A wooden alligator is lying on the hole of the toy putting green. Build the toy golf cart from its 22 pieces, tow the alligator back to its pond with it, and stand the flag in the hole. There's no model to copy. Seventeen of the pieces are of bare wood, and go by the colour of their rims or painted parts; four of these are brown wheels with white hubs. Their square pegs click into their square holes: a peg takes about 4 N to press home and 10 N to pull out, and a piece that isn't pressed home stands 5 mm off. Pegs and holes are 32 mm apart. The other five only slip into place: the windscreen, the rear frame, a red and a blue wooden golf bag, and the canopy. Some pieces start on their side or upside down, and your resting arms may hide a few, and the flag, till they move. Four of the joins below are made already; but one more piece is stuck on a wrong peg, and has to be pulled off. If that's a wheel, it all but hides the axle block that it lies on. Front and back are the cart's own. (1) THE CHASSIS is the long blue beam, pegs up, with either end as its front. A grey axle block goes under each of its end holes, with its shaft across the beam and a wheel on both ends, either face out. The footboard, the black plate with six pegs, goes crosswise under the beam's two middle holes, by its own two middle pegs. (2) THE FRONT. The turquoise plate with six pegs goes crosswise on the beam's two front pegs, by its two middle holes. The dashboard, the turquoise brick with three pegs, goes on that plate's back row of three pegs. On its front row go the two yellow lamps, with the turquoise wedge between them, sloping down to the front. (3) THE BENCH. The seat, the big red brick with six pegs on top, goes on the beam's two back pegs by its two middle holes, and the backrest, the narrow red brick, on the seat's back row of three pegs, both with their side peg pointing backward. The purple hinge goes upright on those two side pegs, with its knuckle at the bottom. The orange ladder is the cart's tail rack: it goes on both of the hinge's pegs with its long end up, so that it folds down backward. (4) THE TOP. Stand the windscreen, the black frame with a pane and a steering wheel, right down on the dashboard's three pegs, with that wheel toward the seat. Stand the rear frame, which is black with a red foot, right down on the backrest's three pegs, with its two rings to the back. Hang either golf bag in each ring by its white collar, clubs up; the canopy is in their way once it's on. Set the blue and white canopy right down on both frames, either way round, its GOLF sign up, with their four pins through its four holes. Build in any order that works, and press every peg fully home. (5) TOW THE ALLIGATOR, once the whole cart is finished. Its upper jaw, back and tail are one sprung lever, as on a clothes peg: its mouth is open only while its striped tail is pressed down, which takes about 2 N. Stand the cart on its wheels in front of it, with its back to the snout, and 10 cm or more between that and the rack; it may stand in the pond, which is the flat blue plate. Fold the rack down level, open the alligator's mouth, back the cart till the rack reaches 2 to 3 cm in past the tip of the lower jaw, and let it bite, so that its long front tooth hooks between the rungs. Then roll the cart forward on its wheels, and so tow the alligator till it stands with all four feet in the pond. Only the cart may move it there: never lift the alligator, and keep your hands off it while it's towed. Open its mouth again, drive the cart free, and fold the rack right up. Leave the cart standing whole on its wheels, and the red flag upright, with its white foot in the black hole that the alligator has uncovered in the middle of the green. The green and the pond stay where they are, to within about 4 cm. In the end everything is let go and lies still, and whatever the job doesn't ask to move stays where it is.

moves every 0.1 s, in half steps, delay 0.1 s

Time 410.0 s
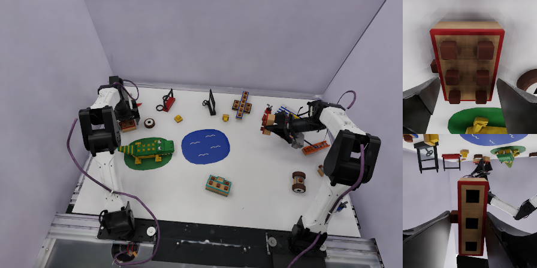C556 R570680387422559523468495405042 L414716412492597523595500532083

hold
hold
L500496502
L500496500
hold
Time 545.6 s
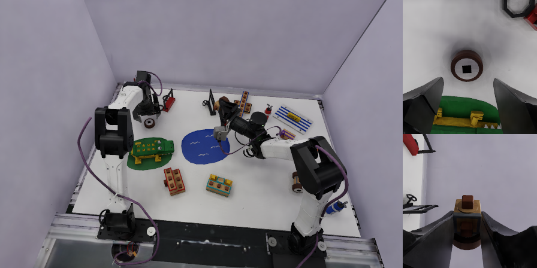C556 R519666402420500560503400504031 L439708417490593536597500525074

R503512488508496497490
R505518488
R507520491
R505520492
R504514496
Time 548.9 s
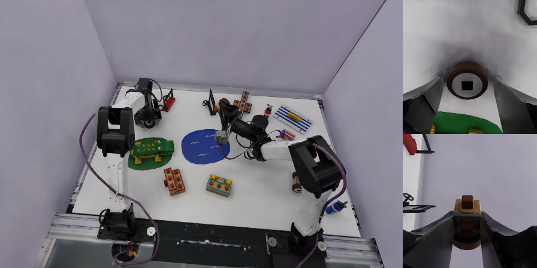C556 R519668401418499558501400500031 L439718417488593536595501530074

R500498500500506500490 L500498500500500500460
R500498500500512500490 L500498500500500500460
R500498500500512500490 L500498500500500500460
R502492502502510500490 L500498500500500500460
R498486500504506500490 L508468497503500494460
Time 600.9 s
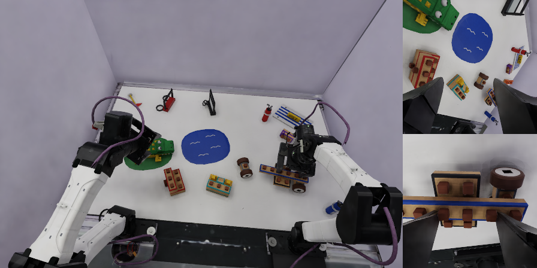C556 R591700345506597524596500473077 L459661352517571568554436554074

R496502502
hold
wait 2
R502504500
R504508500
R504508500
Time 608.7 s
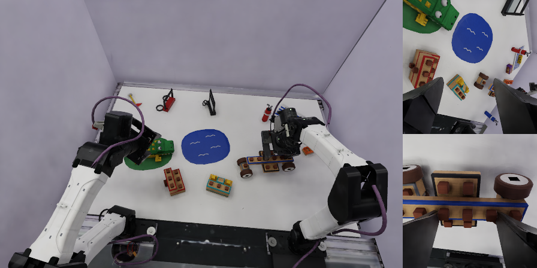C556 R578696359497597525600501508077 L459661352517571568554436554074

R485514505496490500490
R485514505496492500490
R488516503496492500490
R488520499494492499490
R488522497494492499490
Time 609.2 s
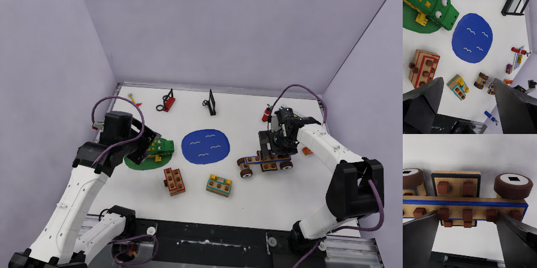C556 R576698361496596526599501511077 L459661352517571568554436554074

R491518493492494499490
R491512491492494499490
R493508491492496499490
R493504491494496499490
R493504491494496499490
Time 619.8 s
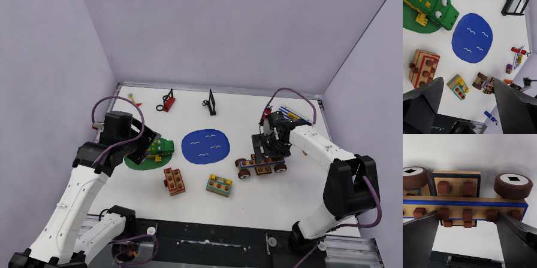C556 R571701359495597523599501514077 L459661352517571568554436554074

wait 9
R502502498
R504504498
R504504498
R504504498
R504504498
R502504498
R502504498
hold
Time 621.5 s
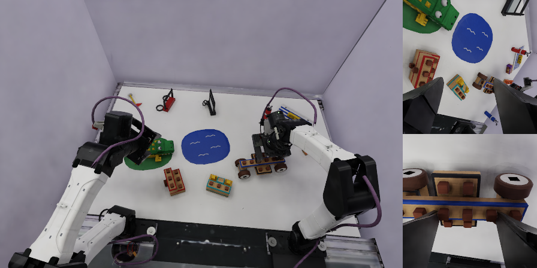C556 R571701359495597523599501514077 L459661352517571568554436554074

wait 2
R500506498496500500490
R500510498
R500514496494500497490
R500512498
R500508498496500498490
R500508498
R500504498
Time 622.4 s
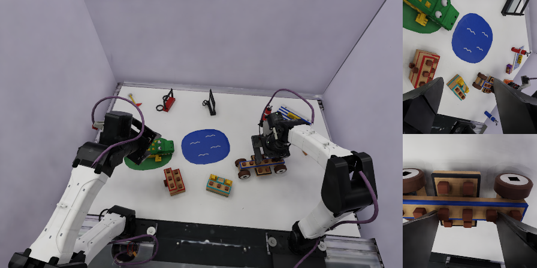C556 R571704359496598520599501514077 L459661352517571568554436554074

hold
hold
hold
R504502498
R506504499
R506502499
R504502498
R502504498
R502504498
R502502498
R502502498
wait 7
R503512490498502500490
R504522482
R508542463486502499490
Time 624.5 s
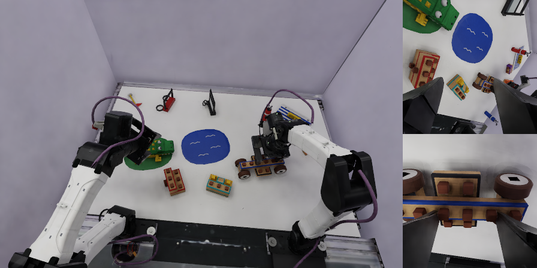C556 R571705359495598520599503514077 L459661352517571568554436554074

R514554445477502494490
R514556443473502493490
R512556445473502493490
R508556445472502495490
R508556443472500495490
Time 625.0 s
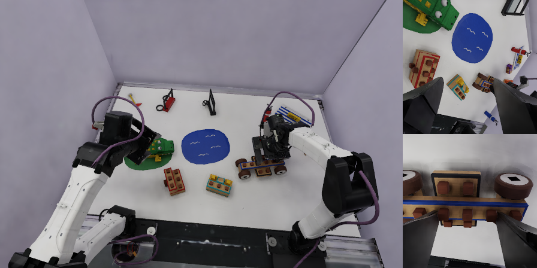C556 R572705359496597522599501514077 L459661352517571568554436554074

R508556443472502495490
R504540460480502498490
R502524478488502499490
R499508490494502499490
R496490502502500502490
R496494502
R498500502
R496500502
R496500502
R496500502
R496500502
R496500502
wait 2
R500500502500500500514
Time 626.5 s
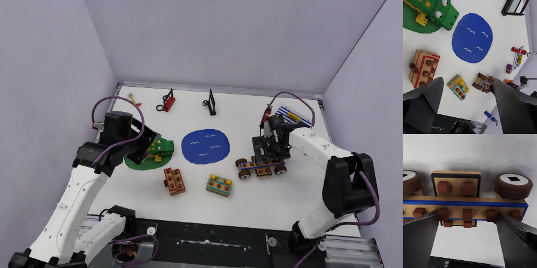C556 R572705359496597523599501514077 L459661352517571568554436554074

R500500502500500500514
R500500502500500500514
hold
R500476502
R500452502
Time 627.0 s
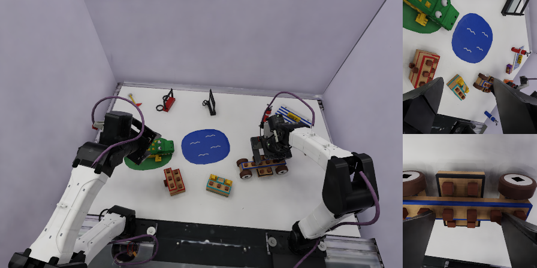C556 R572705359496597523599501514090 L459661352517571568554436554074

R500408504
R497366508
R473374491498484498500
R449402465492470495500
R432448437485458490500
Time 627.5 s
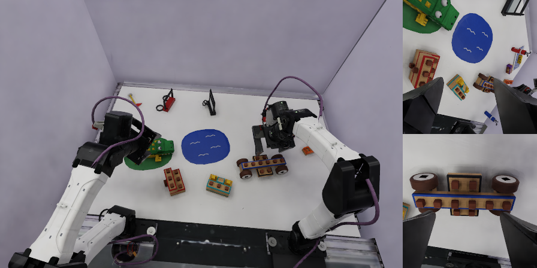C556 R569689363494597525598501518090 L459661352517571568554436554074

R419468431483450488500
R420478441485448488500
R423482450489448491500
R424494454487448489500
R424502454487448489500
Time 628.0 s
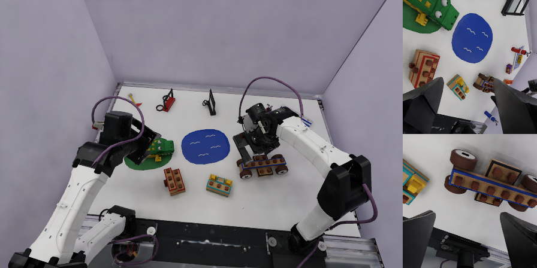C556 R551688353492599515587499549090 L459661352517571568554436554074

R449498469491464491500
R449498471493464493500
R445500468493462493500
R452496475495468493500
R441504468493462491500
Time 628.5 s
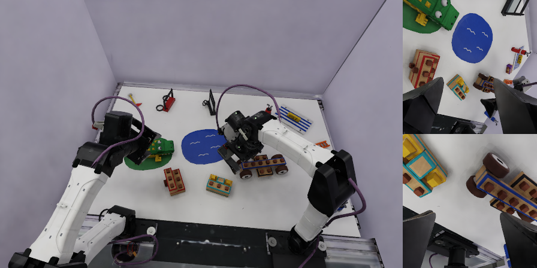C556 R539691347494599509572499570090 L459661352517571568554436554074

R441508468493462491500
R454504475495468493500
R449510471493466493500
R452510475495466493500
R450508477495468493500
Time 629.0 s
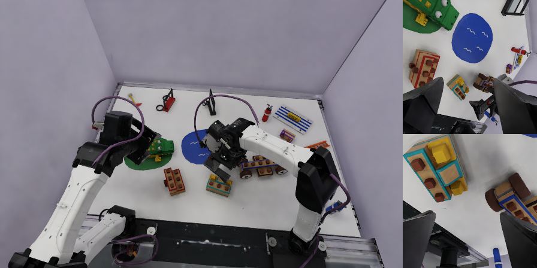C556 R529696343496600504556499583090 L459661352517571568554436554074

R452512475494470495500
R464508480494476495500
R471506485496480498500
R473502489496484498500
R475500489498484500500
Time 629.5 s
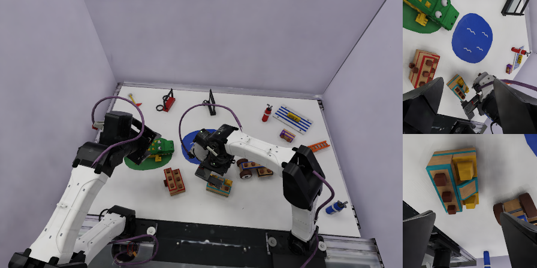C556 R523701339500600500543500590090 L459661352517571568554436554074

R475498491498486500500
R479496492498488502500
R477498492498488502500
R477498492498490502500
R479494494500490502500
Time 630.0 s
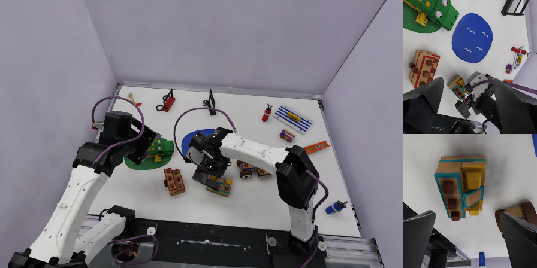C556 R520704338500600499538501593090 L459661352517571568554436554074

R482490496500494502500
R486486499
R488486499
R488486499
R488486497
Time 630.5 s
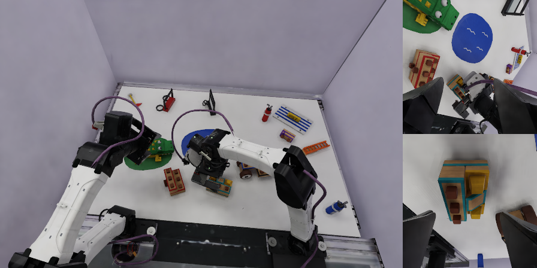C556 R519704338500600499536501593090 L459661352517571568554436554074

R492488495
R497492494
R503498492
R507498495
R506500497
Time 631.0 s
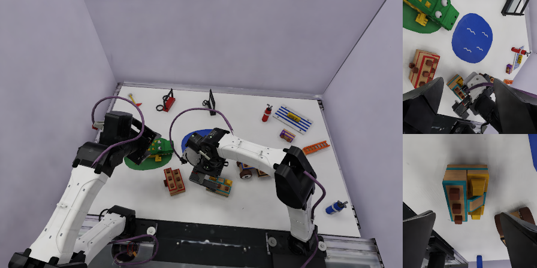C556 R517703338498600500535501594090 L459661352517571568554436554074

R504500496
hold
hold
hold
hold
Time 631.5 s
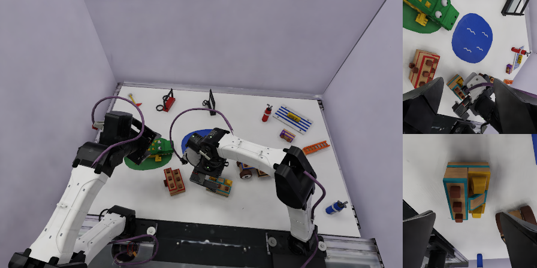C556 R518703338499600499535501594090 L459661352517571568554436554074

R504522498500500498493
R509540495500498498493
R509542495500498498495
R511550493
R506546499
R504546500
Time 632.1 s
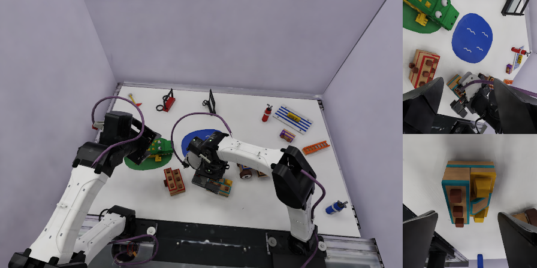C556 R520708336501600497535502594084 L459661352517571568554436554074

R502538502
R500532504
R502530504
R504532502
R506532503
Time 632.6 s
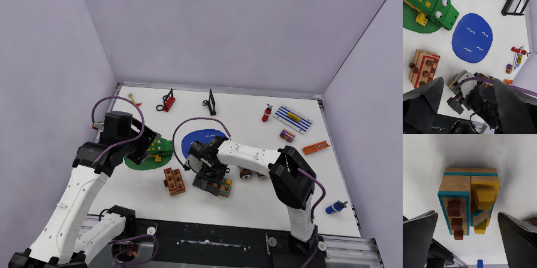C556 R520712335500600498534502594084 L459661352517571568554436554074

R504532502
R506534501
R506528503
R506522503
R504514504
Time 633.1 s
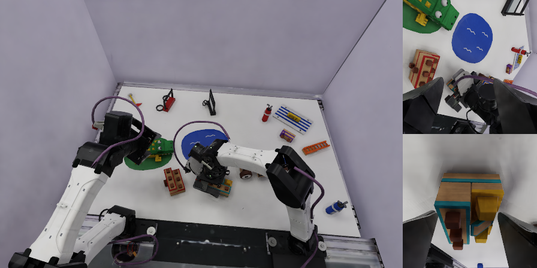C556 R520716335500600498534502594084 L459661352517571568554436554074

R504512502
R506512503
R506512501
R506510503
R504508502
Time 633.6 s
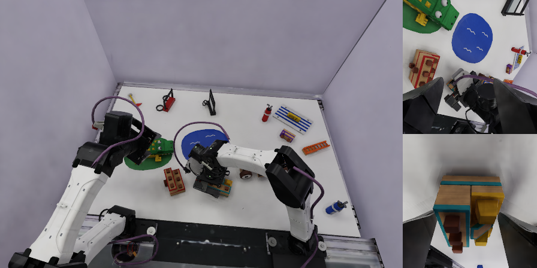C556 R521717335500600498534502594084 L459661352517571568554436554074

R502504504
R502502504
hold
hold
hold
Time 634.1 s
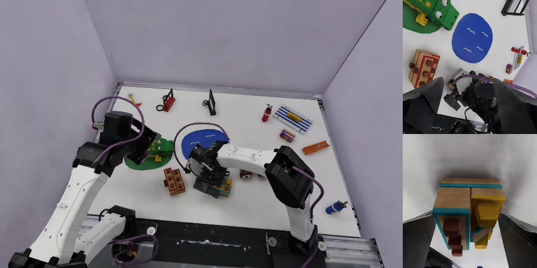C556 R520717335500600499534501594084 L459661352517571568554436554074

R502500498498500500460
R502500498498500500460
R502500498498500500460
R500498496498500500460
R500498498498500500460
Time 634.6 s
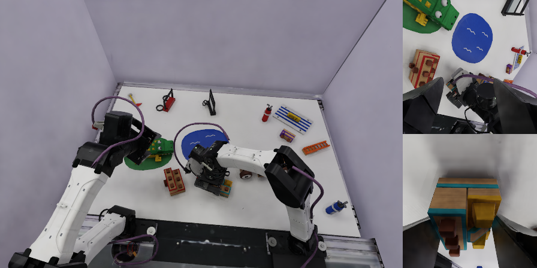C556 R521717336500600499534501594063 L459661352517571568554436554074

R500500498498500500460
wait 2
R505462492
R510426485500502500490
R539392472500514500490
R564362464502524502490
R589346473505538507490
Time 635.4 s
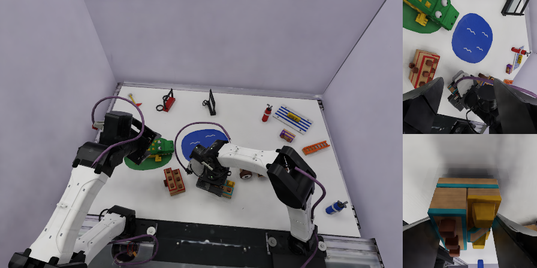C556 R524710333502600498536502593063 L459661352517571568554436554074

R613356474504548504490
R629388479498556500490
R630410483494558495490
R618430490494556495490
R605440495494552497490
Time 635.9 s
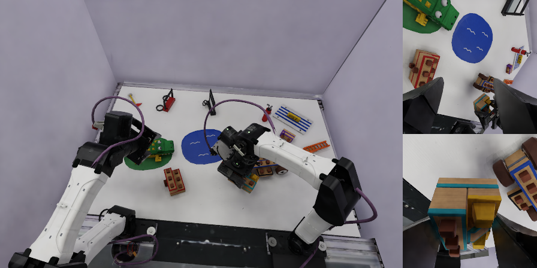C556 R545689334499600500563500578063 L459661352517571568554436554074

R581452492496542500490
R576458500498540500490
R576462508500542500490
R563466509502536502490
R566468521504538502490
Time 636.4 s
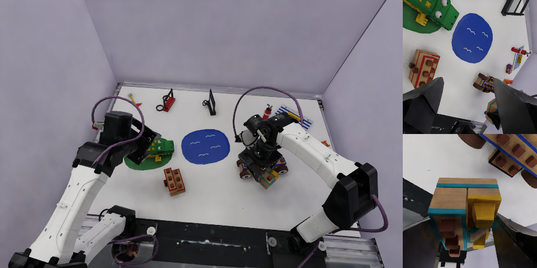C556 R562685337500600497581501558063 L459661352517571568554436554074

R563470529506540503490
R553472530508534503490
R554480542508536503490
R551492548506538501490
R545498551506536501490
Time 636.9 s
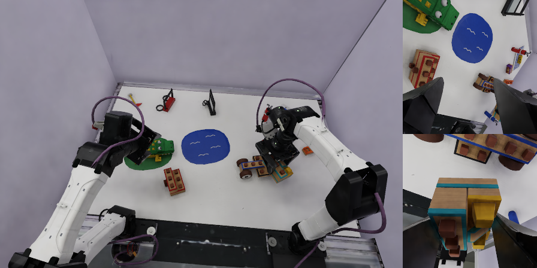C556 R574684343499600498592501539063 L459661352517571568554436554074

R542510561506536501490
R537516568508534501490
R535520574510532501490
R525514565512528501490
R513516554512520501490
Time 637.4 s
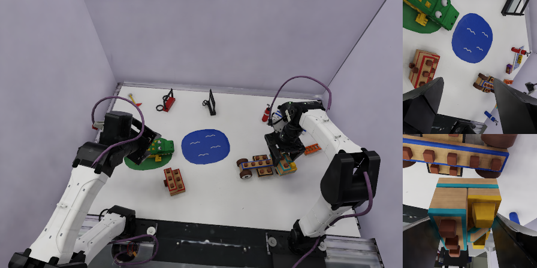C556 R583691352499600495598502521063 L459661352517571568554436554074

R502512542512514499490
R496514538512510499490
R496514534512510499490
R497512530510508499490
R498512524508508501490
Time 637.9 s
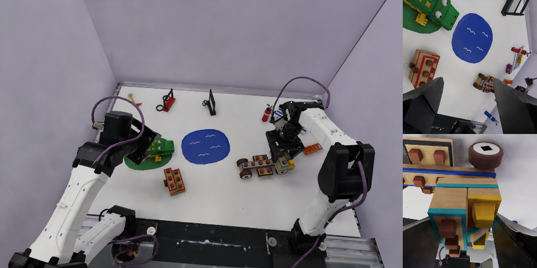C556 R584695357499600498599502516063 L459661352517571568554436554074

R498512518506508501490
R500512516504508500490
R499512514504508500490
R499510510504508500490
R497506508504506500490
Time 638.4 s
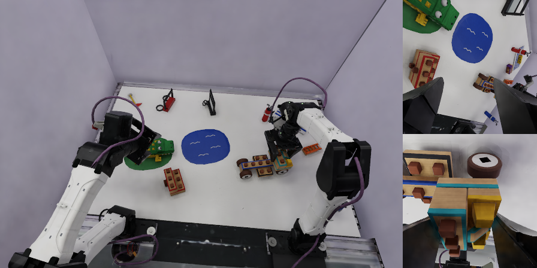C556 R584698359499600499599502516063 L459661352517571568554436554074

R498500504504506500490
R498498504504506500490
R498496504502506500490
R498496502502506500490
R498496502
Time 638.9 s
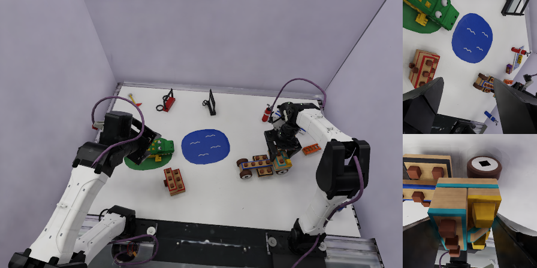C556 R584699360499600499599501515063 L459661352517571568554436554074

R500496502
R500496502
R500496502
R500496502
R500496502
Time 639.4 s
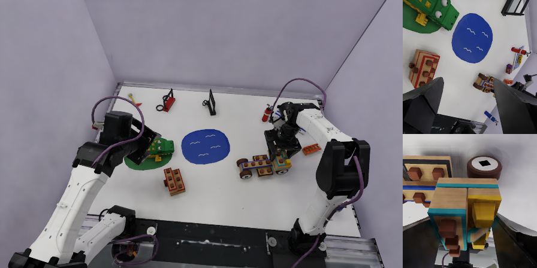C556 R584699360499600499599501513063 L459661352517571568554436554074

R500496502
hold
R506498503
R512500503
R514500503
R512500503
R506500503
hold
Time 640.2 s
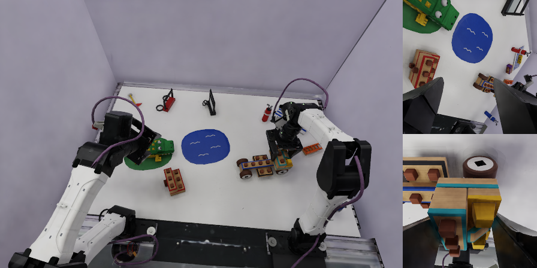C556 R585699360499600500599501511063 L459661352517571568554436554074

hold
hold
R502504500
R500508500498498500490
R500510498496500500490
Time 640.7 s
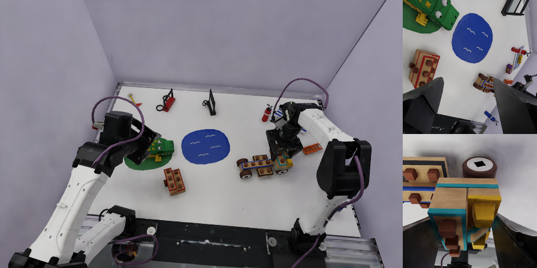C556 R585699360499600500599501513063 L459661352517571568554436554074

R500514496494500499490
R500516496492500499490
R500518496492500499490
R500516496492500499490
R500510498
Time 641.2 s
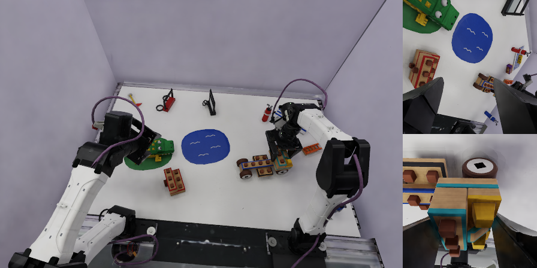C556 R585700360499600498599502513063 L459661352517571568554436554074

R502508498
R502508498
R502508500
R500506500
hold
hold
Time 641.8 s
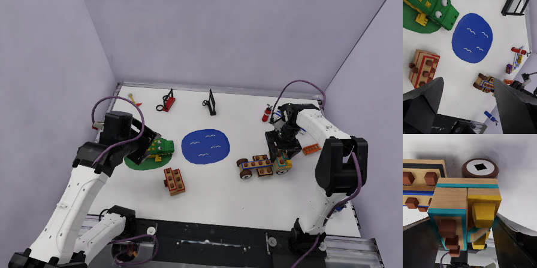C556 R585702360499600497599502513063 L459661352517571568554436554074

hold
R500504500502500498490
R500510500504500496490
R498520500
R500530498502500498490
R498538498500500500490
R498548496
R498544496
R498540496
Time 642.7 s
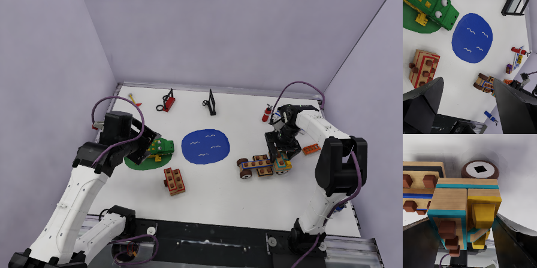C556 R586703360499600497599501513063 L459661352517571568554436554074

R498540498
R498540498
R500528498
R500516498502500498490
R500502498
R500490500504500498490
R500494500
R500500500
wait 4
R492500499
R484502498
R466502494
R448502493
R431502491
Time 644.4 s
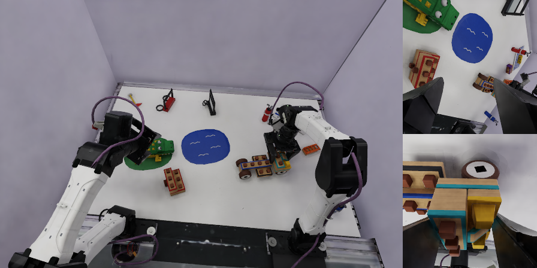C556 R583703359499600498599501514063 L459661352517571568554436554074

R419502489
R413502487
R413502485500506500490
R439502490500508500490
R447502490500510500490
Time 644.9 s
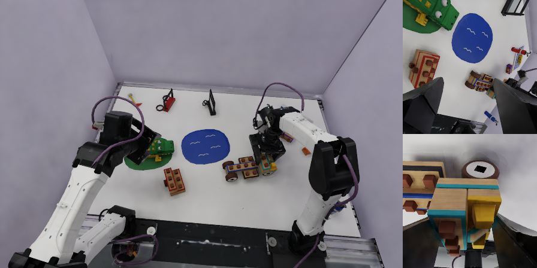C556 R567703357499600500598501517063 L459661352517571568554436554074

R452502493498510500490
R448502493498510500490
R460502496498508500490
R464502498498508500490
R470502499498508500490
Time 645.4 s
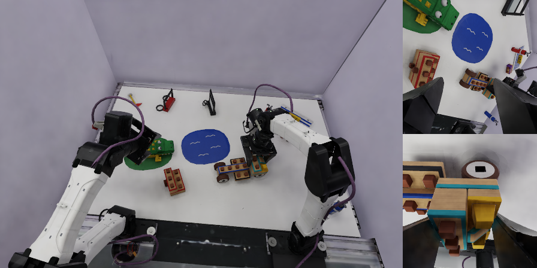C556 R560703356499600500599501516063 L459661352517571568554436554074

R468502499498508500490
R468502499498506500490
R470502501496506500490
R478502502496506500490
R480502502496506500490
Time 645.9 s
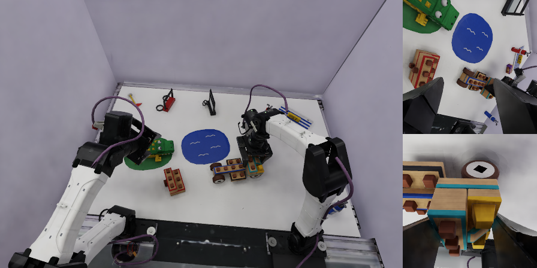C556 R556703355499600500599501515063 L459661352517571568554436554074

R478502502
R478502502
R480502502
R486502503
R490502503
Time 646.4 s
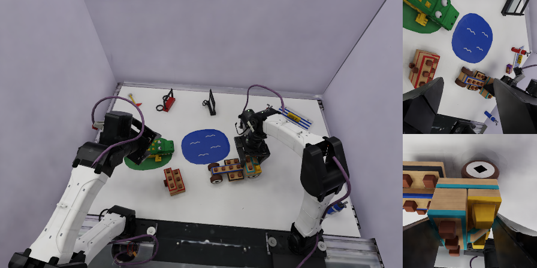C556 R554703355499600500599501515063 L459661352517571568554436554074

R492502503
R492502503
R492502503
R494502501
R496502502
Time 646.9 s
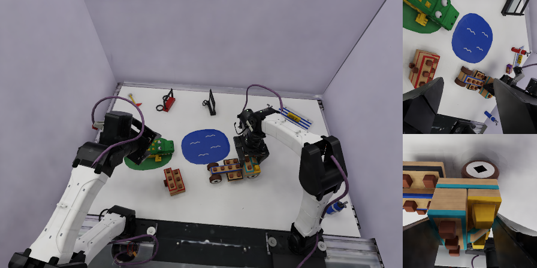C556 R552703355499600498599501513063 L459661352517571568554436554074

hold
hold
hold
hold
R500500502502500500523
R502500502502500500523
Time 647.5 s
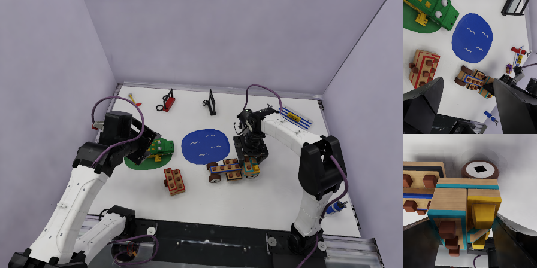C556 R552703355499600499599501513063 L459661352517571568554436554074

R502500502502500498522
hold
R505500494
R505500494
R505500494
R505500494
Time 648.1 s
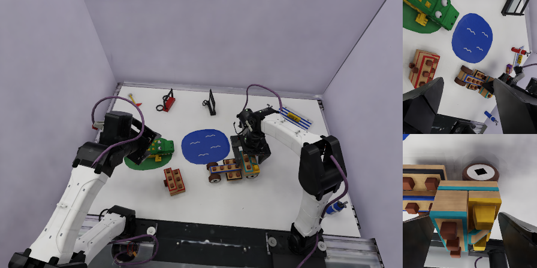C556 R552703356499600500599501512085 L459661352517571568554436554074

R503500494
R502478500
R502456504
R501414512
R500380518
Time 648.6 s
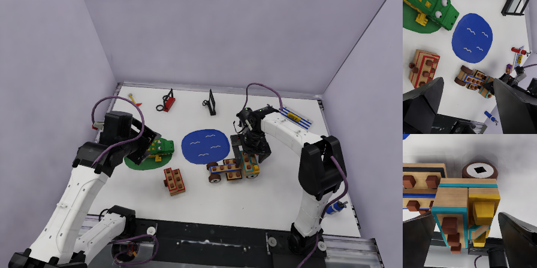C556 R551699357499600501599501512085 L459661352517571568554436554074

R522376522506502497500
R544388519513506493500
R573424516519512488500
R586440525530518487500
R588446539541520488500
